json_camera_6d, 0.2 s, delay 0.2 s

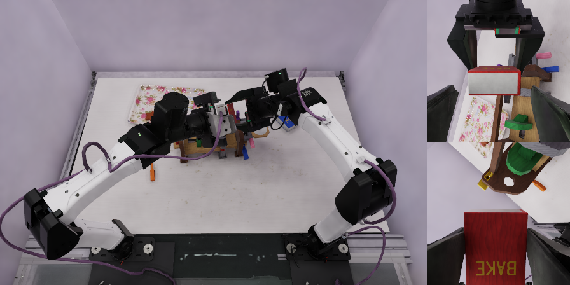R 58 -88 864, -58 3 81, 23 97 12, 62. L 22 -70 785, 82 -26 50, 23 96 12, 86. Camera 952, 0 -53 -85
{"right": {"position": [0.058, -0.088, 0.864], "rotation": [0.781, -0.257, 0.570, 0.228, 0.966, 0.124], "gripper": 0.062}, "left": {"position": [0.022, -0.070, 0.785], "rotation": [0.516, -0.017, -0.857, 0.233, 0.965, 0.121], "gripper": 0.086}}

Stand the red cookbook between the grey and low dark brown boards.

{"right": {"position": [0.058, -0.088, 0.864], "rotation": [0.781, -0.257, 0.570, 0.228, 0.966, 0.124], "gripper": 0.021}, "left": {"position": [0.035, -0.074, 0.795], "rotation": [0.513, -0.010, -0.858, 0.227, 0.966, 0.124], "gripper": 0.086}}
